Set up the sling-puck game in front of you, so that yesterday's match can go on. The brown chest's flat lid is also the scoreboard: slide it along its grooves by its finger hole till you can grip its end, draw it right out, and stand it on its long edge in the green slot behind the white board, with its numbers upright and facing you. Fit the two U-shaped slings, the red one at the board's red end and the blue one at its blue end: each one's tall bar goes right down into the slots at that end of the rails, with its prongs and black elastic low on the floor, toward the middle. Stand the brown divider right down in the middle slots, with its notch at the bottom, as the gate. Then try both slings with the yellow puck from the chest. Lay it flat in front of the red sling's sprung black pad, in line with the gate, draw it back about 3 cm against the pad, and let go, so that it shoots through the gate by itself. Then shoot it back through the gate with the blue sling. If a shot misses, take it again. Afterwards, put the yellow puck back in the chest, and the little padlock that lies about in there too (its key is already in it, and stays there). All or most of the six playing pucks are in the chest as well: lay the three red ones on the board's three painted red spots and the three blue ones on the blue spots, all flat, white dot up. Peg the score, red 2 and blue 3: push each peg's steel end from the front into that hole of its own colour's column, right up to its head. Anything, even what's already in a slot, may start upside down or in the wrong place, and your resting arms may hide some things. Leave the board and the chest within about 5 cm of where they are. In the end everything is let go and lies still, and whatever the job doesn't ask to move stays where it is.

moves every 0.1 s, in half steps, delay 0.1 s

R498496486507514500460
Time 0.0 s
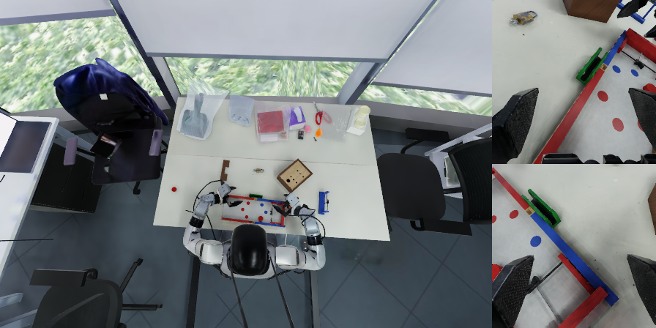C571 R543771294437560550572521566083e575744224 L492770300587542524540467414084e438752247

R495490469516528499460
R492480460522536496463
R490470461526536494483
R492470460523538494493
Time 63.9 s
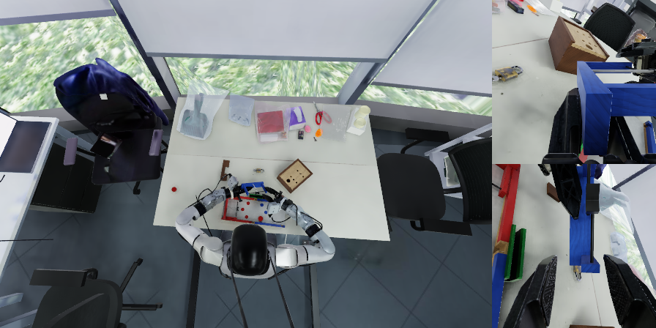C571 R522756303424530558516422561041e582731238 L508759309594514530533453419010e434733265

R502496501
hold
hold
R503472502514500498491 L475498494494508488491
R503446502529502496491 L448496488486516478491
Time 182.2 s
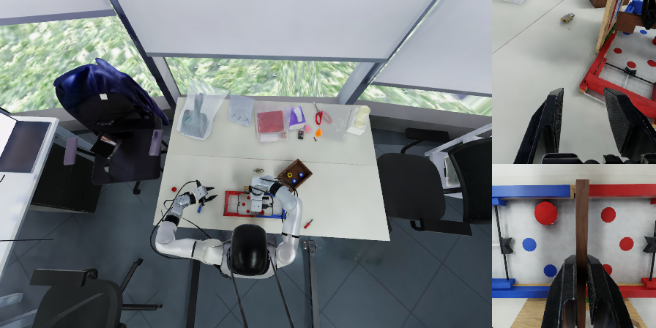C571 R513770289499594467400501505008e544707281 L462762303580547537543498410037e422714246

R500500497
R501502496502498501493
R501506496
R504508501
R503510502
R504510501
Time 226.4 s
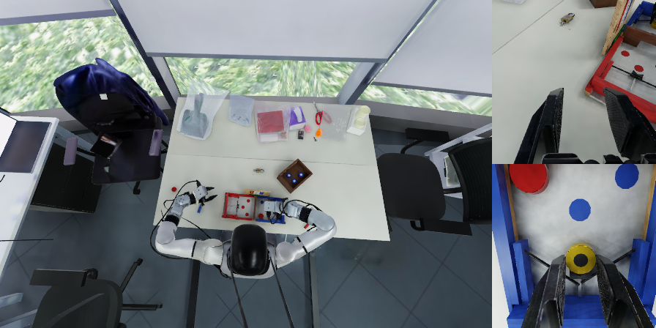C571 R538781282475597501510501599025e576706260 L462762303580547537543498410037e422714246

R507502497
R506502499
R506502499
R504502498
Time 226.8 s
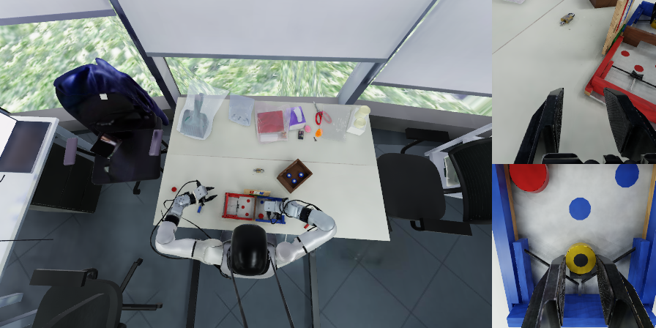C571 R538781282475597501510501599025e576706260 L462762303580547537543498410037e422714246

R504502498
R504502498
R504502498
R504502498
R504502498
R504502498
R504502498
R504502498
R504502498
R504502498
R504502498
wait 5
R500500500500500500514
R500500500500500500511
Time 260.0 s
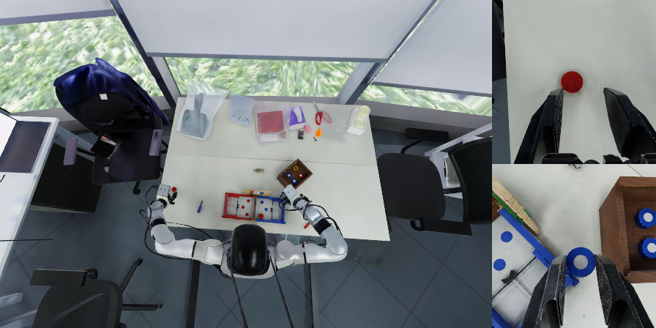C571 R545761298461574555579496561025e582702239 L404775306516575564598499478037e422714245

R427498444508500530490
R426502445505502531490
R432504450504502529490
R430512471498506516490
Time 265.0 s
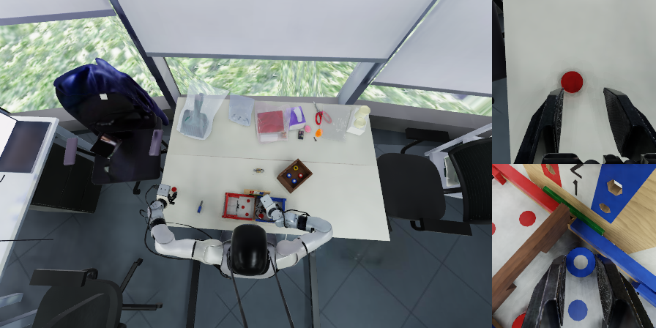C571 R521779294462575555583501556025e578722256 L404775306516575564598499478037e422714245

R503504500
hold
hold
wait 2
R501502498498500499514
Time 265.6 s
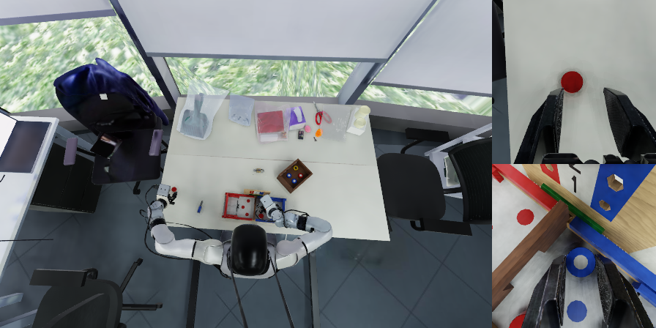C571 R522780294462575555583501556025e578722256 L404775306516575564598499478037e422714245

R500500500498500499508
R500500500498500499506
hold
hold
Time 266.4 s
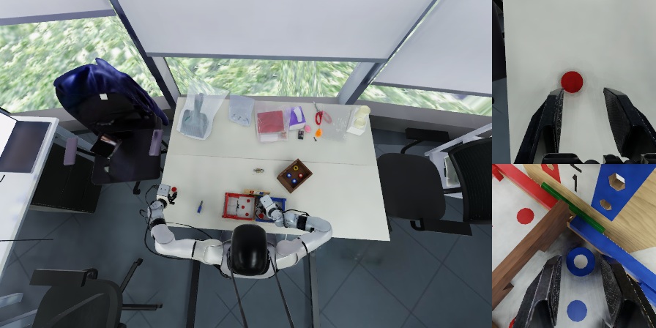C571 R522780294462575554583501556033e578722257 L404775306516575564598499478037e422715246

hold
L495514507
L492524511
L488528514
L487514508
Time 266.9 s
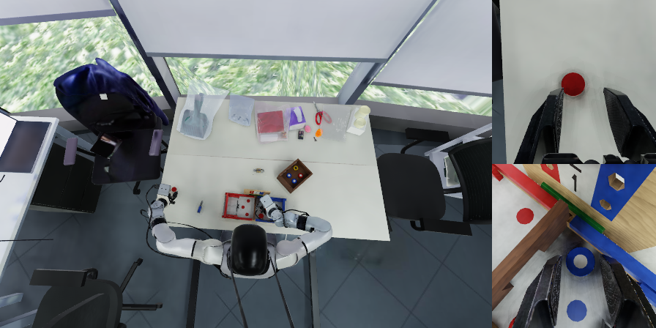C571 R522780294462575554583501556033e578722257 L404778308516575564598498478037e422718247

L491512506
L495514507
L501518508
L499514504
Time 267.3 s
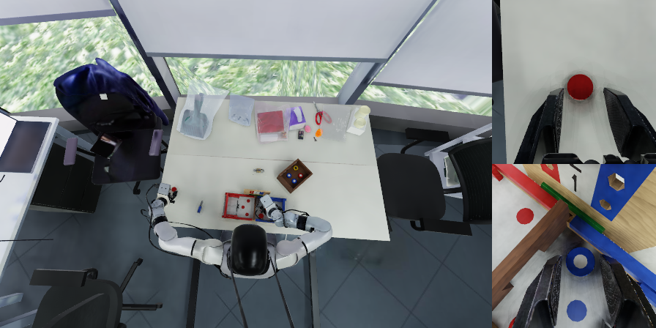C571 R522780294462575554583501556033e578722257 L403781309515575564598499478037e423722249

L499512504
L503514507
L504514508
L502508504
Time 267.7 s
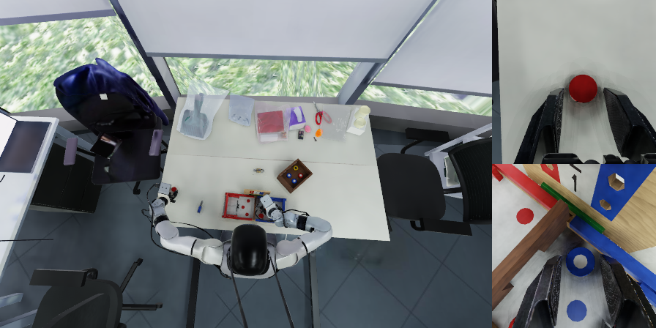C571 R522780294462575554583501556033e578722257 L403783310515575564598499478037e423723250

L502504504
hold
hold
L504502501
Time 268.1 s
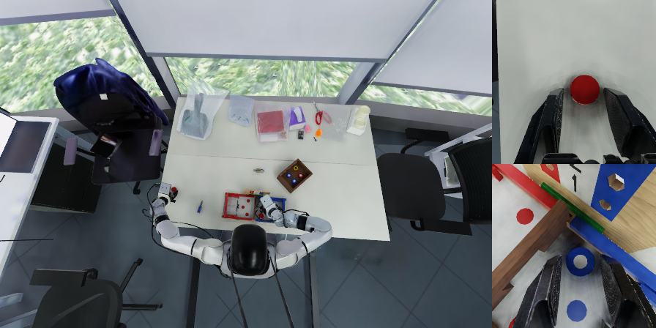C571 R522780294462575554583501556033e578722257 L402783310515575564598499479037e424724250

L506502502
L504502501
L504502501
L502500501500500497463
L503502500500500497463
L500502500498500499475
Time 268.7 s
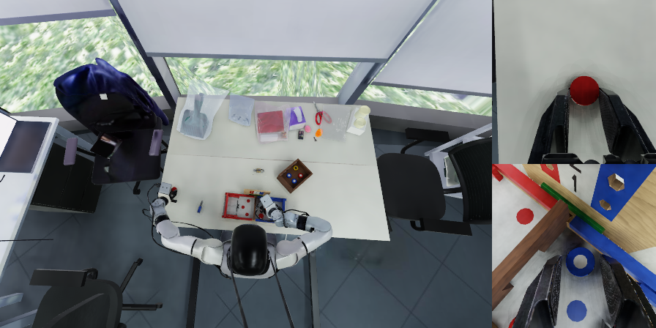C571 R522780294462575554583501556033e578722257 L403783310516575564598498478025e424724251

L503502500500500500475
L503502500500500500475
L503500500
hold
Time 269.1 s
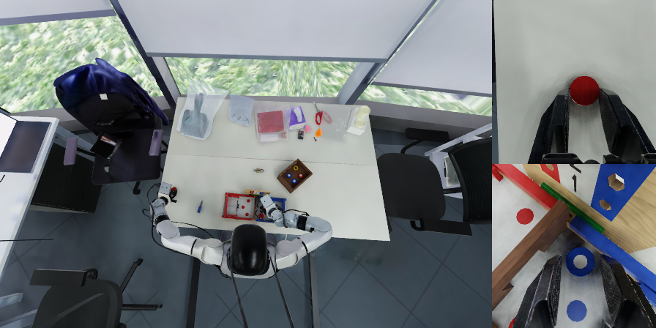C571 R522780294462575554583501556033e578721257 L403783310516575564597499478025e424724250

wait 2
R500484500 L500484500
R500466500 L500468500
R499448492507500505500 L527464517501504491490
R496442485513498509500 L555474534503510482490
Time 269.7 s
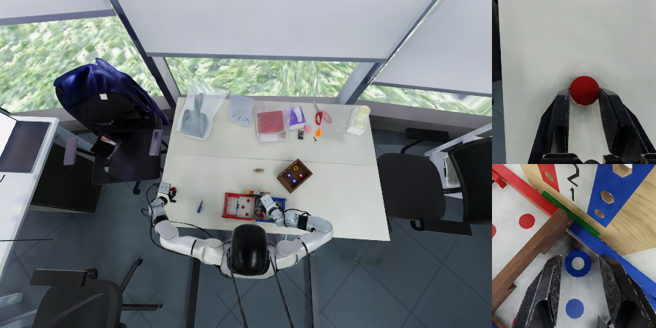C571 R522774294462573556583500556033e579719255 L405779311518575564597496477025e423722251

R494450481520498514500 L572484543505512479490
R490458483525496517500 L576494541505514479490
R489462485528496520500 L582500540504516476490
R489464488529494518500 L584498540506516475490
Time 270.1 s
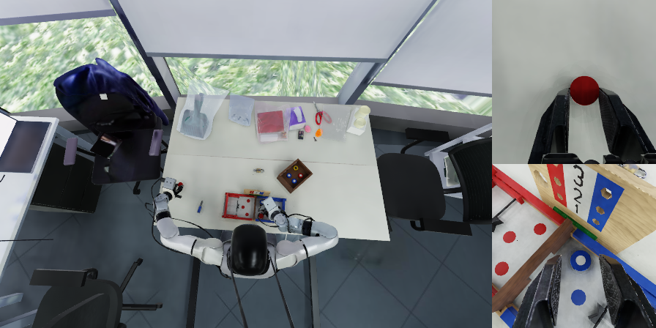C571 R522768291457564564583500556033e581716250 L416778317531571563594486470025e424722253

R489464488529494518500 L581494537504516476490
R491466489528494515500 L581492535506516477490
R491466489528492515500 L585486533507516476490
R491468489528492515500 L584484530507516476490
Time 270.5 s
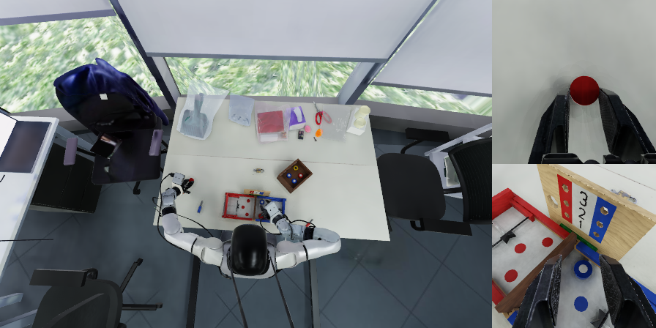C571 R521762290450546573581498558033e583717245 L431778323547564561588473461025e427726257

R492470490530492513500 L590482529508518474490
R494470491530492513500 L594478527508518471490
R495470489529492511500 L592474523508518471490
R495472489529492511500 L590470522510518472490
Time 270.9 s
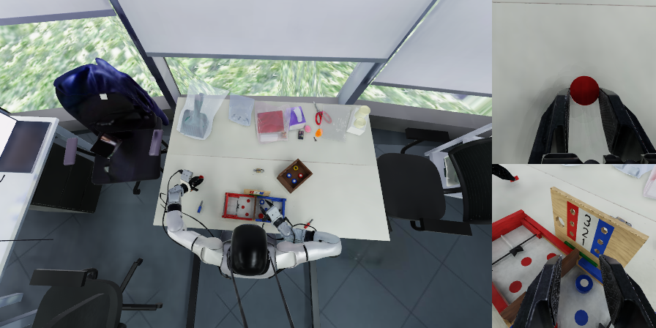C571 R520757289445531577580493560033e583718243 L443777326560556558580463453025e428728259

R492472490530492509500 L592466518510518472490
R494474491530490509500 L593462517511518471490
R495474489527492507500 L590460514511518471490
R496476492528492505500 L591456510511518471490
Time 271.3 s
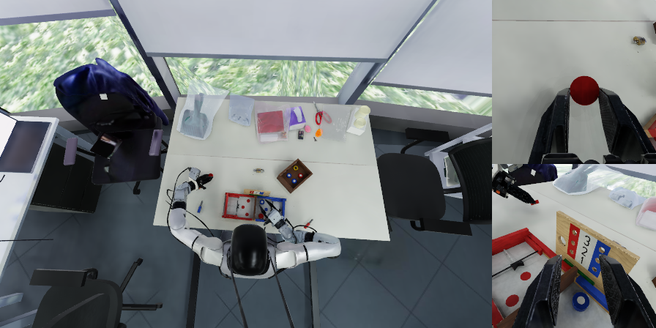C571 R520752289440513579577485561033e583720242 L458773327573543553568453444025e431731262

R494474491529490503500 L590450504511518471490
R496478492527490504500 L585450504511518471490
R497478493528490502500 L586448499512518469490
R496478495529490501500 L586446497512520469490
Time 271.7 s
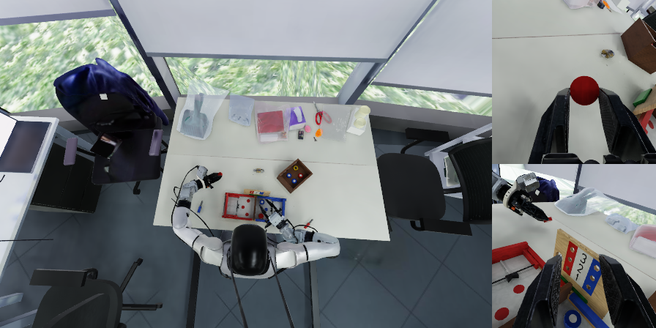C571 R519748289436500577575476562033e583721242 L469769327582532548557446438025e432733263

R496480495527490497500 L579444495513518470490
R497480498526490494500 L577444488511518471490
R496480499529488493500 L579436485513518468490
R496482499526490494500 L573440483512518469490
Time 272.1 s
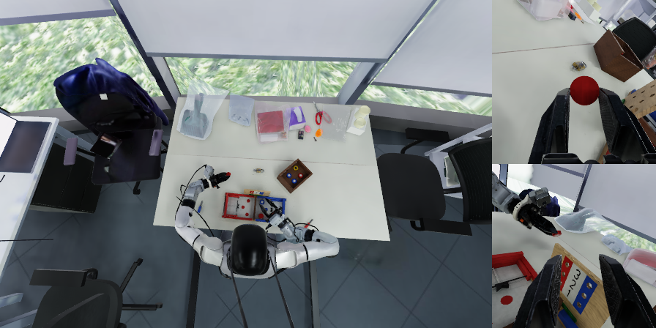C571 R519744290432488572571463560033e583722243 L481762325590516541542442431025e434735264

R496484502526490491500 L569438478512518469490
R498482503525490488500 L570432473515520469490
R498484503522490489500 L564436474512518472490
R497486505523490484500 L562432468513518470490
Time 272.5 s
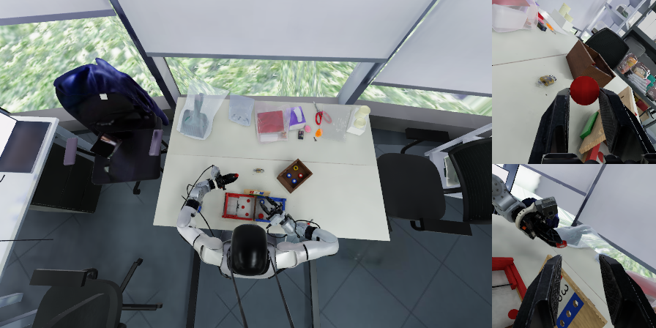C571 R518740291427481566565450557033e583722244 L491755321595501533527440425025e435737263

R497486508524490480500 L559430461513518468490
R500490507520490482500e502494497 L555434463512518469490
R500492510518490481500e502494497 L550430460515518469490
R500490514519490479500 L549428451515518469490
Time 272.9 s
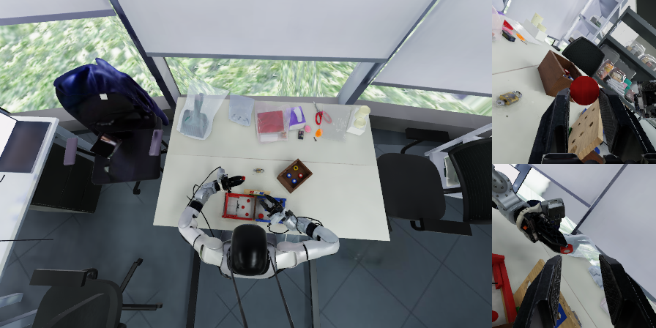C571 R518738293422481559556437553033e583720245 L499747315596487524512441420025e436739263

R498488513519492479500 L543432452513518470490
R500494514515494479500 L538436453512516472490
R500498514512494479500 L530444457513514475490
R503498517511496481500 L527448458512512476490
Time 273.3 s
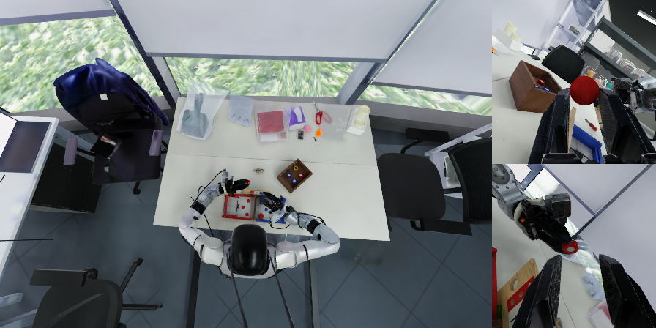C571 R517736295416484552544425549033e583719246 L505740308595473516498444417025e436741262

R504500515509498484500 L524452463509512480490
R504500512506498487500 L520458468510510482490
R504500508503500492500 L515466479506506487490e510514497
R499500509 L509474487505504489490
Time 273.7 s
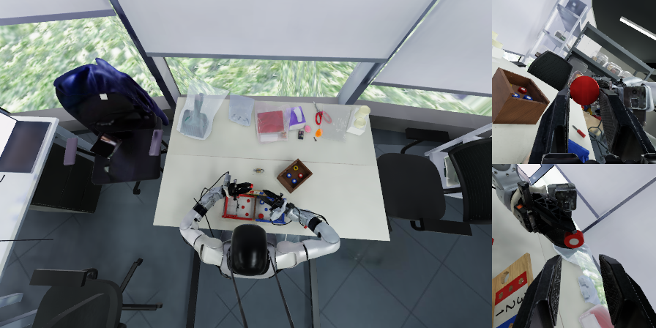C571 R517736297414489550537419546033e582718247 L507736304593465512490447416025e436742261

R495500511501500496500 L509480491505504493490
R490498515 L507480493505504496490
R490496515501500498500 L506482495505504496490
R491498516500502497500 L506482495505504496490
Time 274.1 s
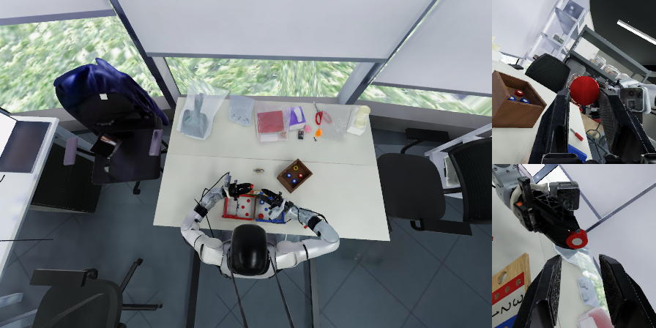C571 R515735298413490548535418545033e582718248 L507736303593465511490447416025e437744260

R492498514 L506482495506504495490
R498498510 L506480492506504495490
R499498504 L507480493506504495490
R502498504 L507480493506504495490
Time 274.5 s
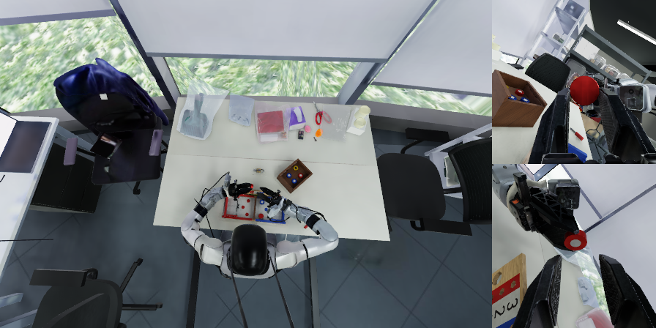C571 R514736300413491549534417545033e582719249 L507736303593465511490446416025e437744260

R503498502 L507480493506504495490
R503498502 L506480492506504495490
R503496502 L507480493506504495490
R503498502 L507480493506504495490
R502498504 L507480493505504496490
R502496504 L507480493505504496490
R503498502 L509478491506504495490
R503498502 L507478493506504495490
R503498502 L507478493506502495490
R503498502 L507478493506502495490
R503498502 L507478493506502495490
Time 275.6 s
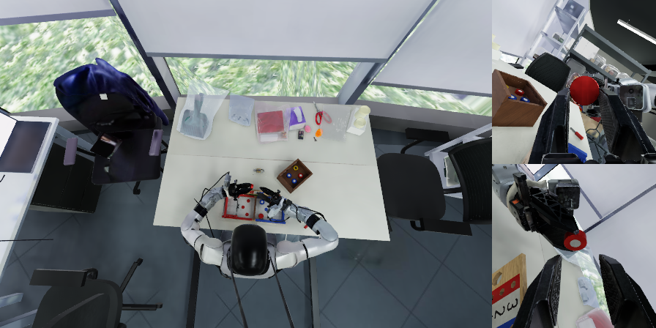C571 R514736300413491549534417545033e582719249 L507736303593465511490447416025e437744260

R503498502 L506480492506504495490
L506482492505504496490
L505486493505504496490
L505486493505504496490
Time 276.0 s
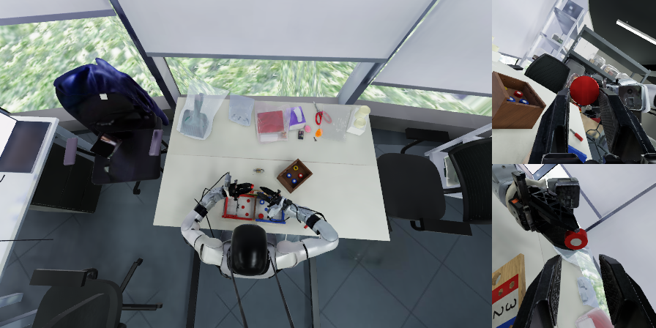C571 R514735300413491549534418545033e582718249 L507735303593464511489447416025e437744260

L503486495
L505486496
L505486496
L505488496
L505488496
L505488496
L505488496
R485500507 L505486496
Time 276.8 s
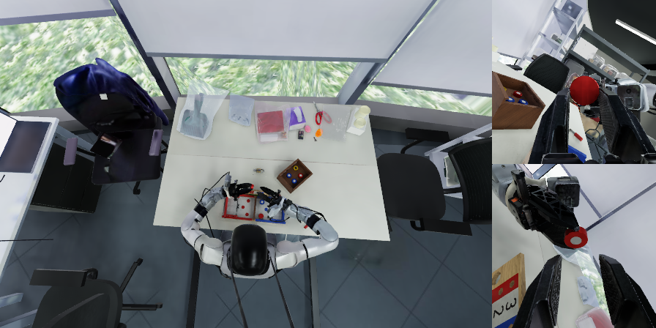C571 R514735300413491549534418545033e582719249 L508735303593464510489448415025e437744260

R474498513 L502490497
R467498516498498499500 L502490497
R477498508 L502490497
R481500509 L502490497
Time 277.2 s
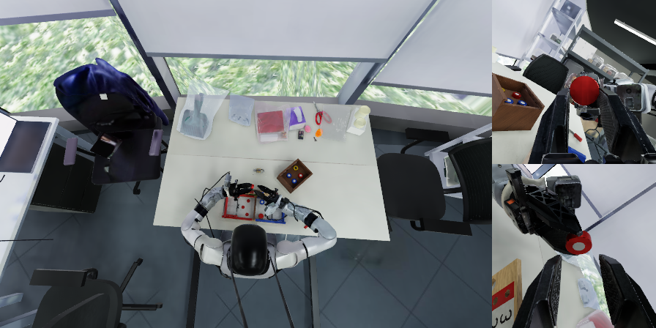C571 R510735303413491549534418546033e581720251 L508734303593463510488448415025e437744260

R483498507 L502490497
R480496508 L502492497
R487498505 L502492497
R484498506 L502492497
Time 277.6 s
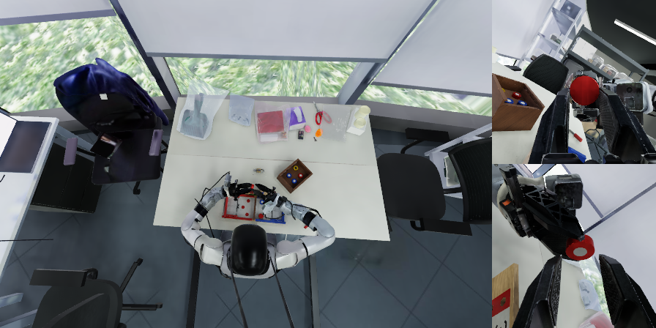C571 R508735304414492550534418546033e580721253 L508734303593463510488448415025e437744260

R482496505 L502492497
R482496505 L502492497
R488496504 L502492497
R490496500 L502494497
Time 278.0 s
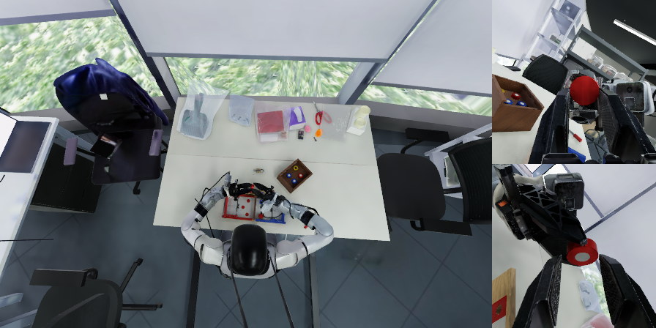C571 R506735305414492550534418546033e579722254 L508734303592463509488449415025e437744260

R494496498 L501496498
R494496498
R494496498
R494496498
R494496498
R494496498
R495496497502498501488
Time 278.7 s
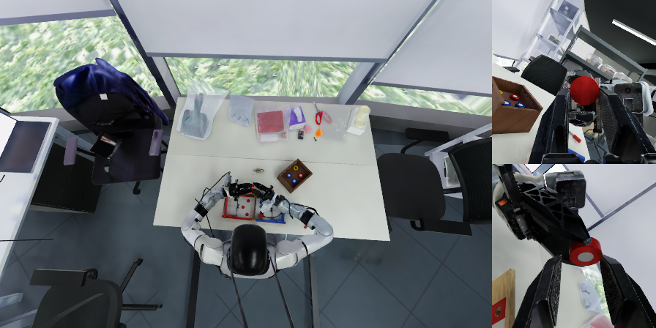C571 R506735305414492550534418546033e579722255 L508733302592463509487449415025e437744261

R494496498502498501488
R495496497502496501490
R495496497502496501490
R495496497502498501491
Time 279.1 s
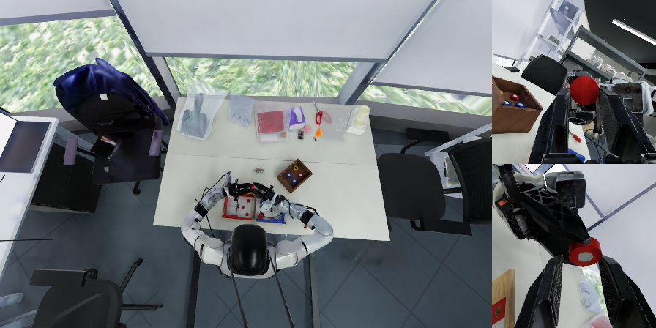C571 R506735305413492549534418547030e579722255 L508733302592463508487449415025e437743261

R494496498
R494496498
R494496498
R494496498
R494496498
R495496497
R495496497
R495498497
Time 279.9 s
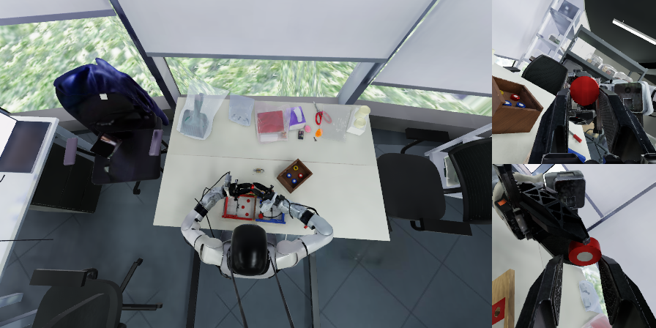C571 R506735305414492550535418546030e579722255 L508733303592463509488450415025e437743261

R502498494501498498514
R507498490501498498507
R510500490
R512500489
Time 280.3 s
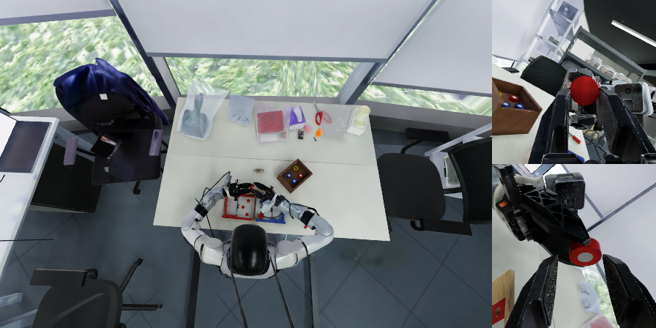C571 R507735305414492550535418546037e579722254 L508733302592462509487449415025e437744261

R511498488503500500500
R514496488506500499500
R508496489
R506498492
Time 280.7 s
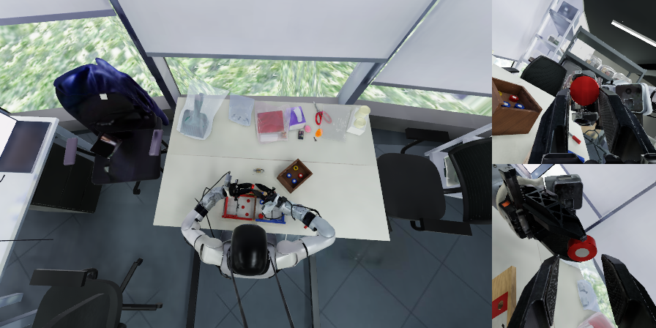C571 R509734303414490550535418545037e580721252 L508733302592462509487449415025e437744261

R502500494
R502502497
R502502497
R504504498
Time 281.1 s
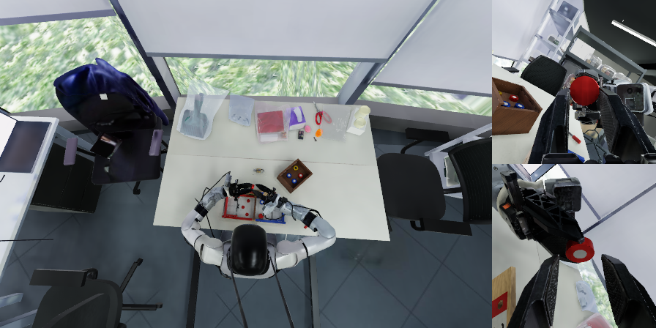C571 R509734303414490549535418545037e580720252 L508733302592462508487449415025e437744261

R503504500
R501504498
R503504500
R503504500
R503504500
R503504500
R503504500
R503504500
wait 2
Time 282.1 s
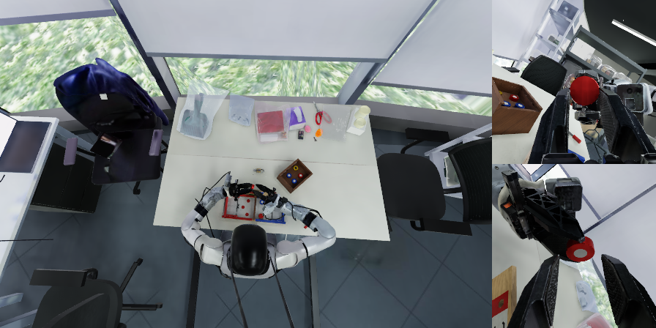C571 R509734303414490549535417544037e580720252 L508733302592462508487449415025e437744261

hold
R496500502
R489498505500500497500
R487498505
R484494506
R485494507
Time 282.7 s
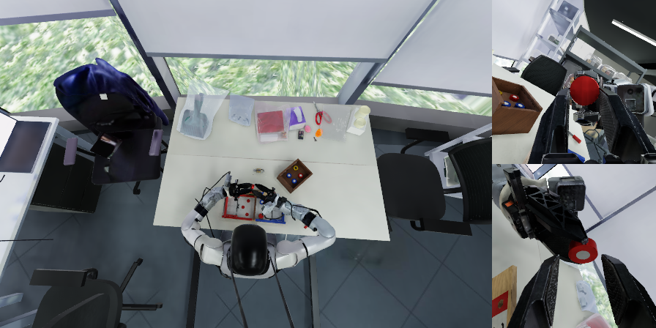C571 R507734303413492549533416544037e580721253 L508733302592462508487449415025e437744261

R489494505
R493496503
R496496502
R496496502
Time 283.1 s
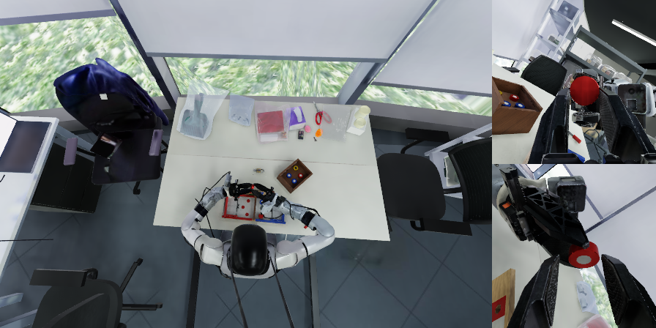C571 R506734304413492549533417544037e580721253 L508733302592462508487449415025e437744261

R497494500
R499494502
R499494502
R499496502
R499496502500502500484
R499496502500502500484
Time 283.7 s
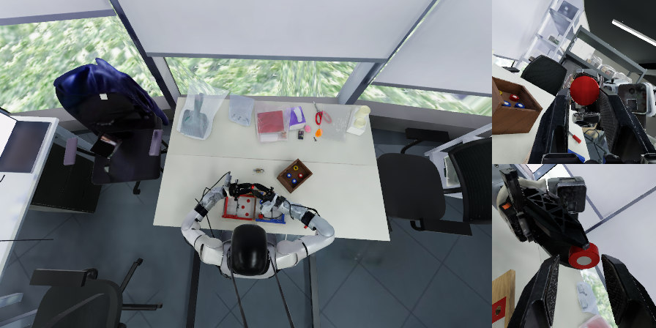C571 R506734304414492550533417544028e580721254 L508733302592463508487449415025e437744261

R497496500500500500491
R496498499
R497498500
R497498500
R497498500499500502506
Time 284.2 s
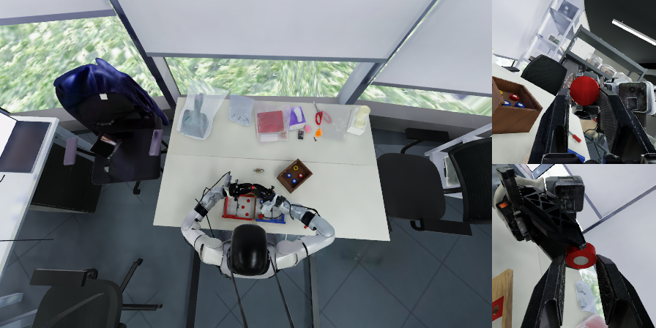C571 R507734304414492550533416544025e580721253 L508733302592463508487449415025e437743261

R496498499
R497498498
R497498498
R497498498
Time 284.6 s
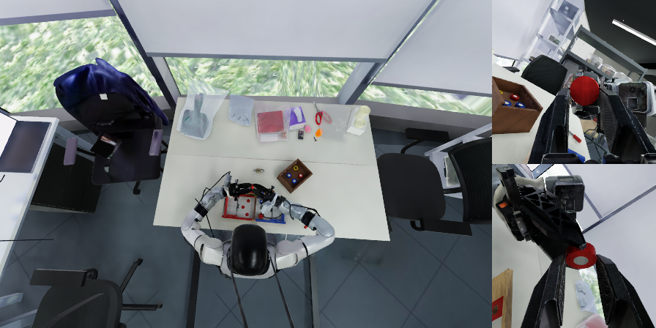C571 R506734304414492550533416544025e580721253 L508733302592463509487449415025e437743261

hold
hold
hold
R498498499499498502490 L500500500498500499514
L500500500498500499514
